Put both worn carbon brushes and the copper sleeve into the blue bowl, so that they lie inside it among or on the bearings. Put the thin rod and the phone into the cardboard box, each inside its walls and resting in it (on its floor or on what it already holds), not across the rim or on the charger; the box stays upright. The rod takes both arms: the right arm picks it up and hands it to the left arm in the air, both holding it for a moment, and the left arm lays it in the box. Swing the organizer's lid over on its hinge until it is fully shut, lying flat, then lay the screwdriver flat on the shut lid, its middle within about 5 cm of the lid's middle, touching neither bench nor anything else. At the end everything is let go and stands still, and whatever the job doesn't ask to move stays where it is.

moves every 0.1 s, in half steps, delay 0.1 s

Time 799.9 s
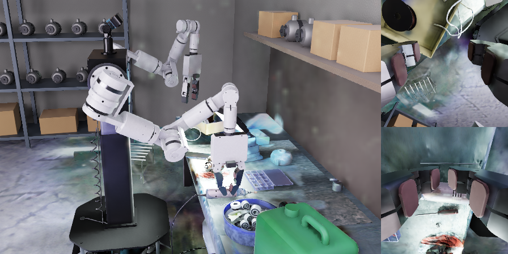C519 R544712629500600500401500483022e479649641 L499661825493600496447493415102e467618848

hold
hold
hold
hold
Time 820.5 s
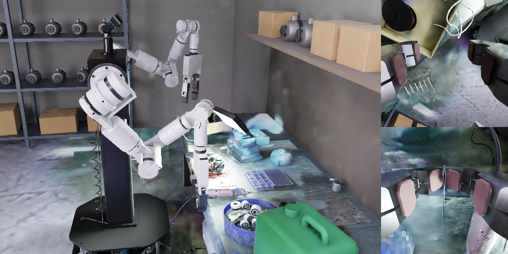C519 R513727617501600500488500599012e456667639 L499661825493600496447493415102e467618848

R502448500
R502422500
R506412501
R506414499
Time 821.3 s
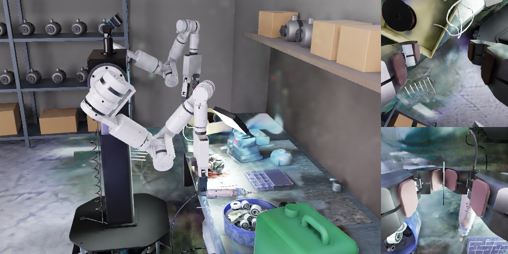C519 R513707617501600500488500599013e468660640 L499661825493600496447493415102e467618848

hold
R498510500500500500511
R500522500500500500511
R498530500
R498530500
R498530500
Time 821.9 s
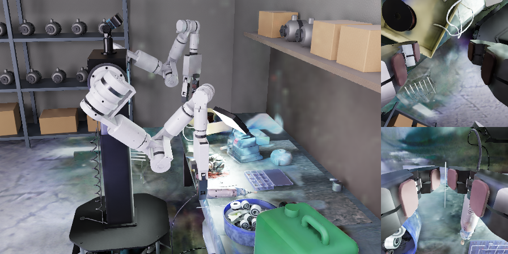C519 R514712616501600500488501599022e465662640 L499661825493600496447493415102e467618848

R498528500
R498526502
R498522502
R498520500
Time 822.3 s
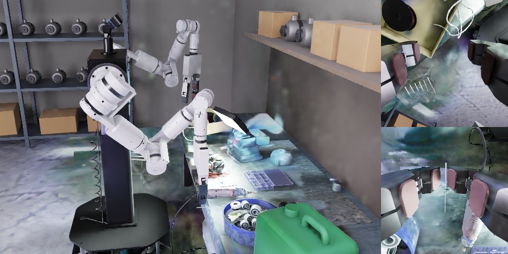C519 R514717616501600500488501599023e461664640 L499661825493600496447493415102e467618848

R498518500
R498518502
R498516502
R500512500
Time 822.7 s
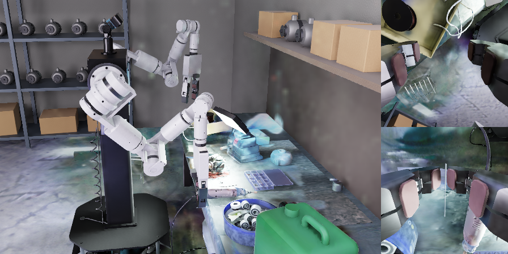C519 R513721616501600500488501599023e459666640 L499661825493600496447493415102e467618848

R500510500
R498510500
R498510500
R500510500
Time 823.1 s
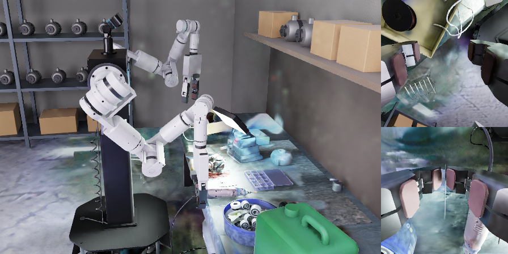C519 R513723616501600500488501599023e457666640 L499661825493600496447493415102e467618848

R500510500
R498508500
R500506500
R500506502
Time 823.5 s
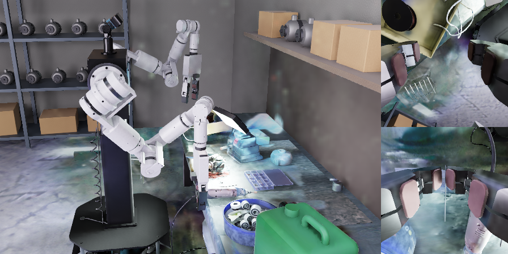C519 R514724616501600500488501599022e456667639 L499661825493600496447493415102e467618848

R500506502
R500506500
R500504500
R500504500
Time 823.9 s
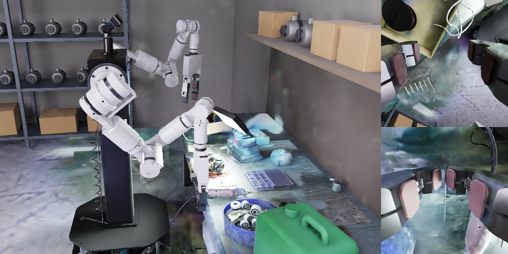C519 R514725616501600500488501599021e456667639 L499661825493600496447493415102e467618848

R500506500
R498506500
R498504500
R500504500
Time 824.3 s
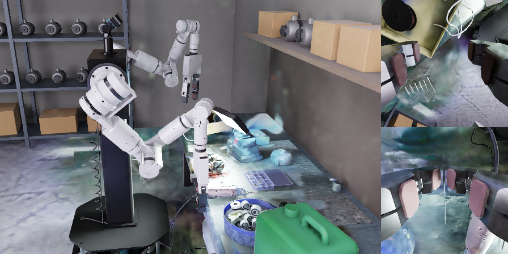C519 R513726616501600499488501599022e455668639 L499661825493600496447493415102e467618848

R500506500
R500506500
R500504502
hold
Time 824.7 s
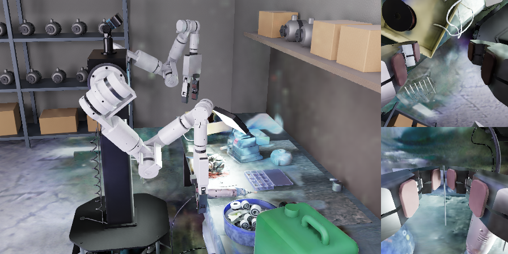C519 R514727616501600499488501599023e455668639 L499661825493600496447493415102e467618848

hold
hold
hold
hold
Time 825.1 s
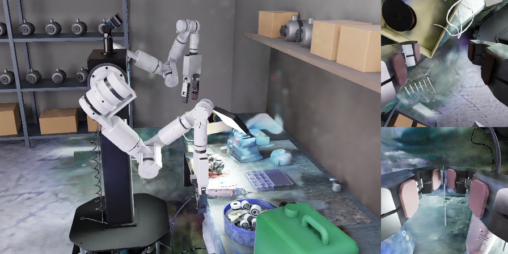C519 R514727616501600500488501599023e455668639 L499661825493600496447493415102e467618848

hold
hold
hold
hold
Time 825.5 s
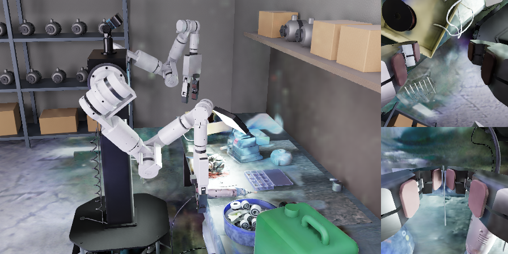C519 R513727616501600500488501599023e455668639 L499661825493600496447493415102e467618848

hold
hold
hold
R500500500500500500490
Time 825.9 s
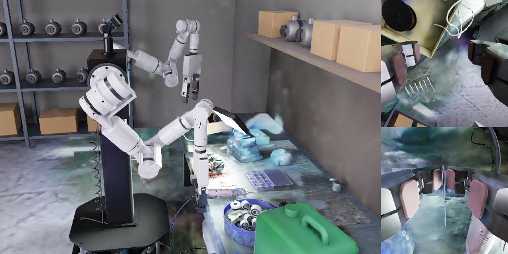C519 R513727616501600500488501599022e454668639 L499661825493600496447493415102e467618848

R500500500500502500490
hold
hold
hold
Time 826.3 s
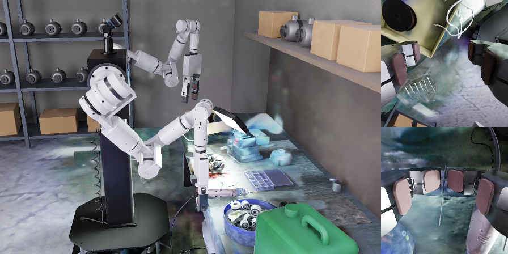C519 R514727617501600500488500599013e454668639 L499661825493600496447493415102e467618848

hold
R500500500500500500506
hold
hold
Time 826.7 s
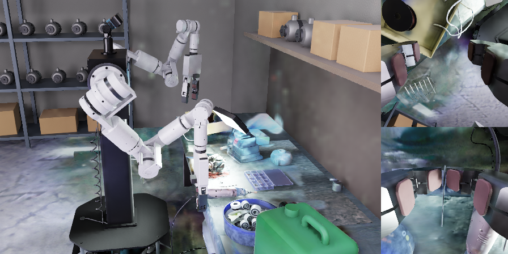C519 R514727617501600500488500599011e454668639 L499661825493600496447493415102e467618848

R500500500500500500506
hold
hold
R500500500500500500506
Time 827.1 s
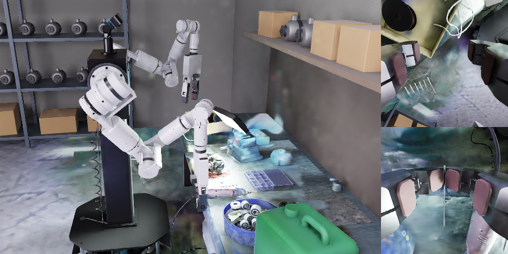C519 R514727617501600500488500599013e454668639 L499661825493600496447493415102e467618848

hold
hold
R500498500500500500506
hold
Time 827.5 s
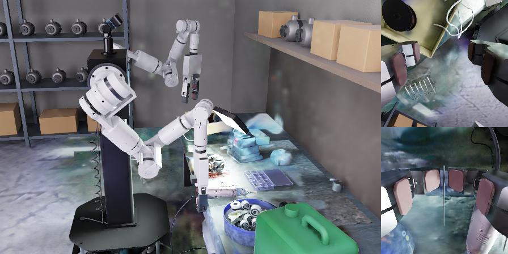C519 R514727617501600500488500599013e454668639 L499661825493600496447493415102e467618848

hold
hold
R500500500500500500506
hold
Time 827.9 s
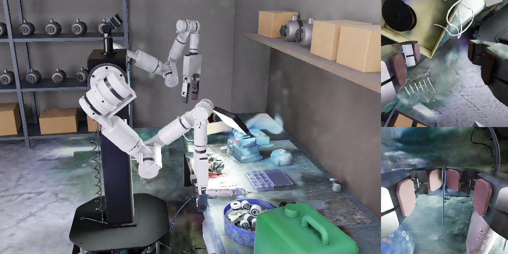C519 R514727617501600500488500599008e454668639 L499661825493600496447493415102e467618848

hold
R500500500500500500506
hold
hold
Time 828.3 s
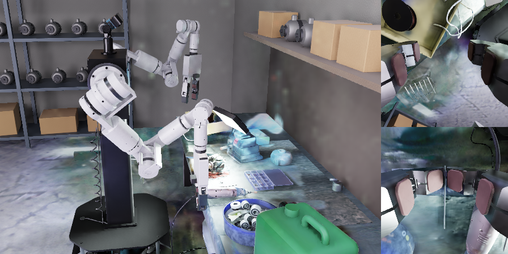C519 R514727617501600500488500599011e454668639 L499661825493600496447493415102e467618848

hold
hold
R500500500500500500505
hold
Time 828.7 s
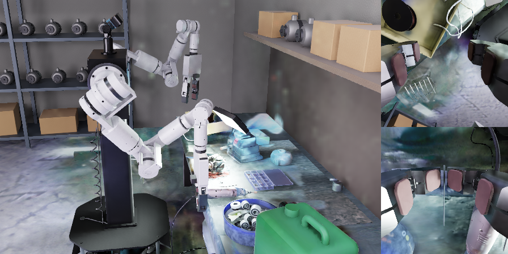C519 R514727617501600500488500599012e454668639 L499661825493600496447493415102e467618848

hold
hold
hold
R498500500500500500505
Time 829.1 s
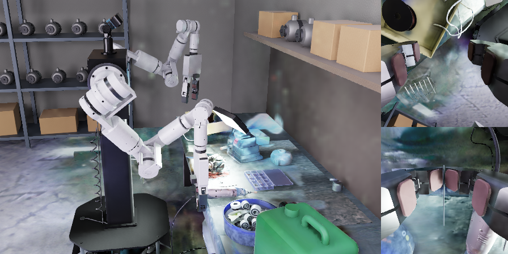C519 R514727617501600500488500599012e454668639 L499661825493600496447493415102e467618848

hold
hold
R500500500500500500506
hold
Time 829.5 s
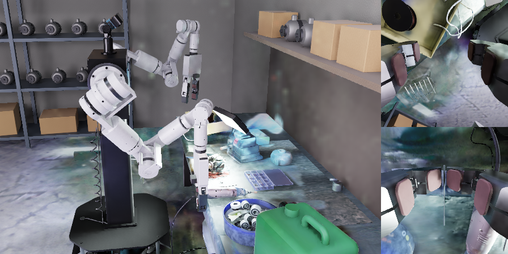C519 R514727617501600500488500599013e454668639 L499661825493600496447493415102e467618848

hold
hold
hold
hold
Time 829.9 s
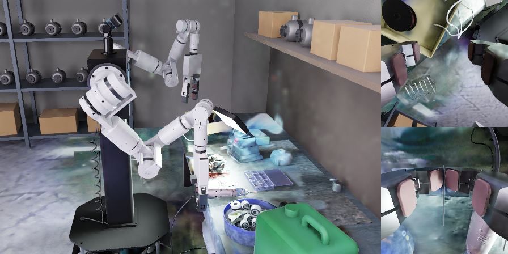C519 R514727617501600500488500599013e454668639 L499661825493600496447493415102e467618848

hold
hold
R500500500500500500506
hold
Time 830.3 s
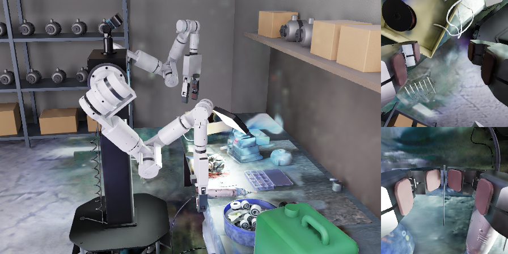C519 R514727617501600500488500599013e454668639 L499661825493600496447493415102e467618848

hold
hold
hold
hold
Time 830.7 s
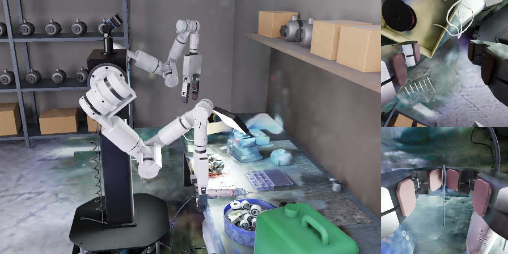C519 R514727617501600500488500599008e454668639 L499661825493600496447493415102e467618848

hold
R500500500500500500505
hold
hold
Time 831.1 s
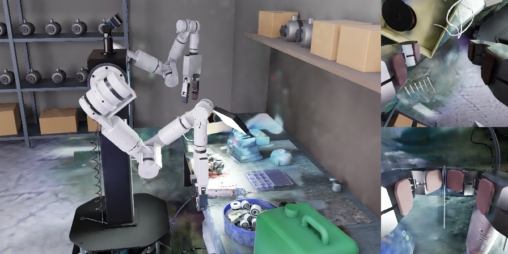C519 R514727617501600500488500599011e454668639 L499661825493600496447493415102e467618848

R500500500500500500506
hold
R500500500500500500505
hold
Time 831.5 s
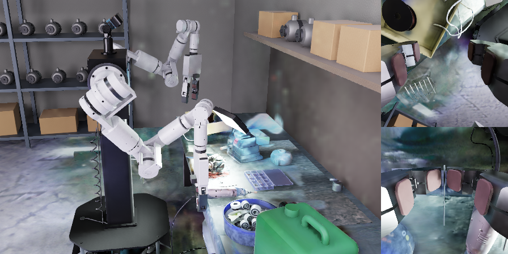C519 R514727617501600500488500599013e454668639 L499661825493600496447493415102e467618848

hold
hold
hold
hold
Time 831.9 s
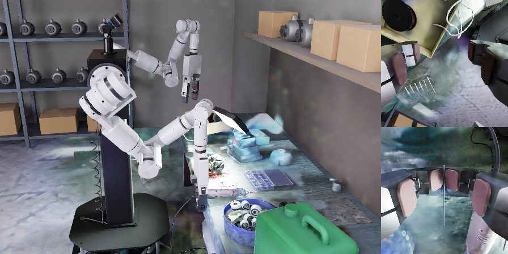C519 R514727617501600500488500599012e454668639 L499661825493600496447493415102e467618848

hold
hold
R500500500500500500506
hold
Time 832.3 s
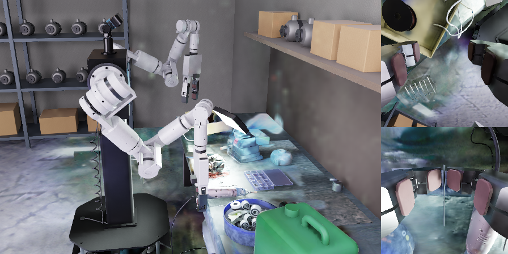C519 R514727617501600500488500599013e454668639 L499661825493600496447493415102e467618848

hold
hold
hold
hold
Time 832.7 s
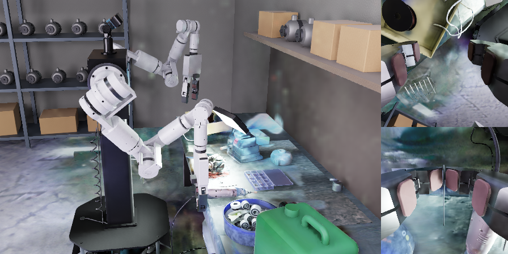C519 R514727617501600500488500599012e454668639 L499661825493600496447493415102e467618848

hold
hold
R500502500500500502505
hold
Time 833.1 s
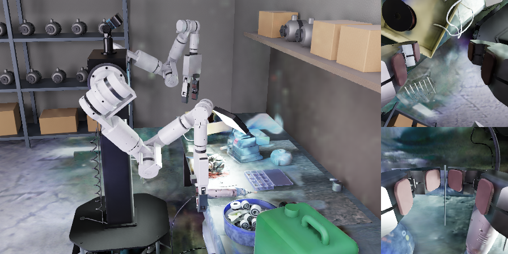C519 R514728617501600500488500599012e455668640 L499661825493600496447493415102e467618848

hold
R500500500500500500505
hold
hold
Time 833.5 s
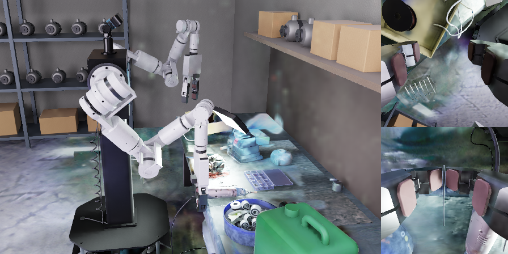C519 R514728617500600500488500599008e455668640 L499661825493600496447493415102e467618848

hold
hold
hold
hold
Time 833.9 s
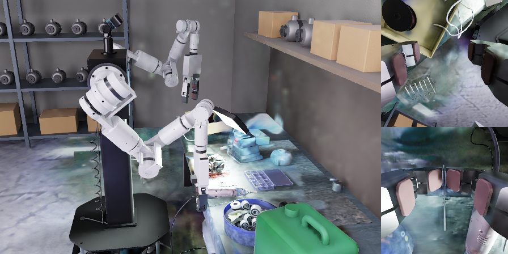C519 R514728617500600500488500599010e455668640 L499661825493600496447493415102e467618848

hold
hold
hold
hold
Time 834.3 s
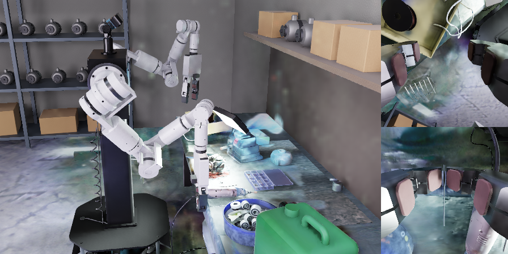C519 R514728617500600500488500599010e455668640 L499661825493600496447493415102e467618848

R500500500500500500506
hold
hold
hold
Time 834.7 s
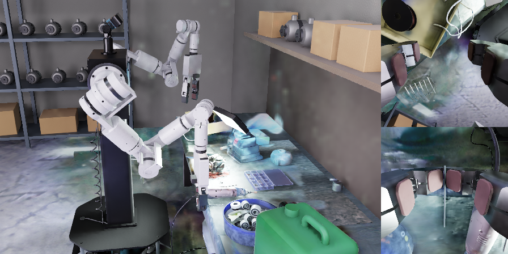C519 R514728617500600500488500599011e455668640 L499661825493600496447493415102e467618848

hold
hold
hold
hold
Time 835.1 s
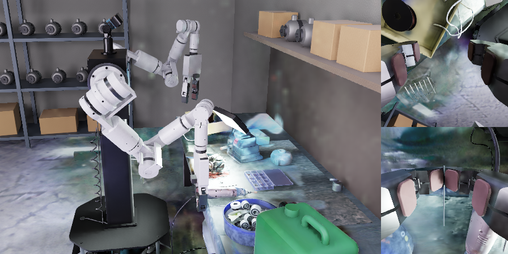C519 R514728617501600500488500599010e455668640 L499661825493600496447493415102e467618848

R500500500500500500506
hold
hold
hold
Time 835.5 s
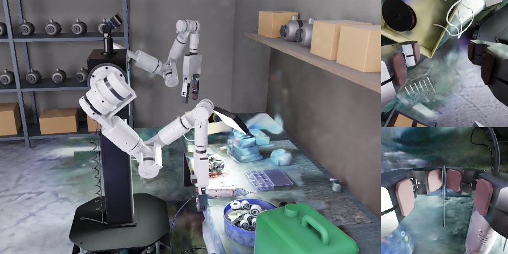C519 R514728617501600500488500599009e455668640 L499661825493600496447493415102e467618848

hold
hold
hold
hold
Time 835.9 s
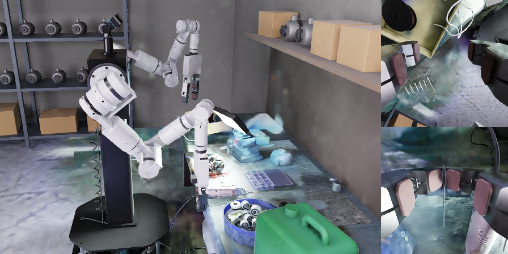C519 R514728617501600500488500599012e455668640 L499661825493600496447493415102e467618848

hold
hold
hold
R500500500500500500505
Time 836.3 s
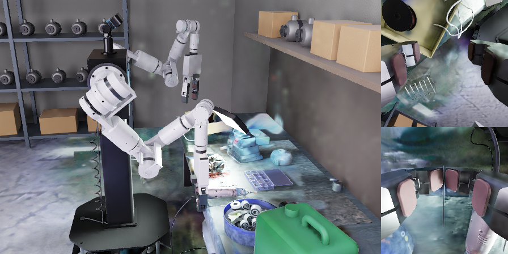C519 R514728617501600500488500599013e455668640 L499661825493600496447493415102e467618848

hold
hold
hold
hold
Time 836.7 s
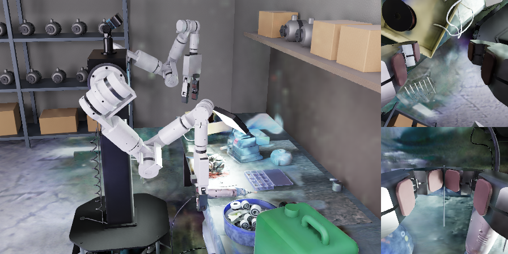C519 R514728617501600500488500599012e455668640 L499661825493600496447493415102e467618848

hold
hold
R500500500500500500507
hold
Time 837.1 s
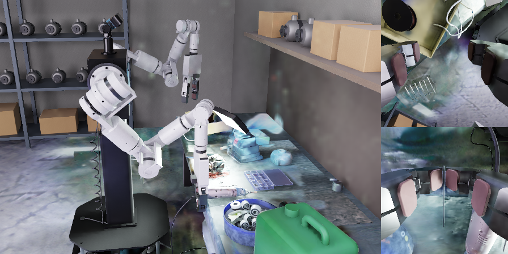C519 R514728617501600500488500599013e455668640 L499661825493600496447493415102e467618848

hold
R500500500500500500505
hold
hold
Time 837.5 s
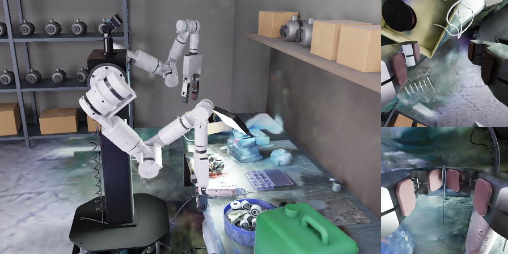C519 R514728617501600500488500599012e455668640 L499661825493600496447493415102e467618848

hold
hold
hold
hold
